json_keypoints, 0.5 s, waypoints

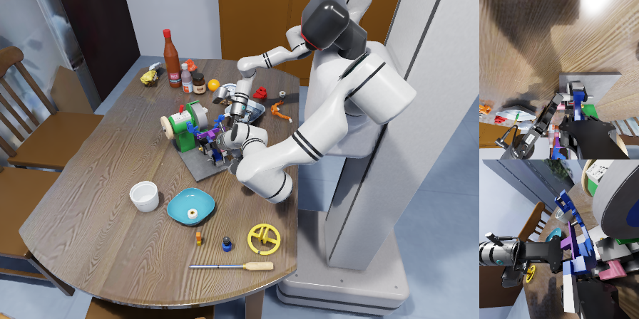R 322 -53 50, 11 80 -58, 45 -57 -69, 16. L 375 -46 82, 45 -58 -68, 79 62 -1, 22. Camera 158 725 807, 11 -70 -71, -99 -15 -1
{"right": {"points": [308.6, -149.1, 120.1, 314.1, -42.6, 62.3, 330.1, -62.8, 37.6]}, "left": {"points": [321.4, 23.6, 163.1, 391.7, -33.3, 81.6, 359.1, -59.0, 82.0]}}

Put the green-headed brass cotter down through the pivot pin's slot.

{"right": {"points": [309.5, -148.4, 121.0, 311.0, -37.8, 68.1, 333.6, -66.6, 32.8]}, "left": {"points": [322.2, 23.9, 163.8, 392.4, -32.8, 82.2, 360.3, -58.1, 82.4]}}
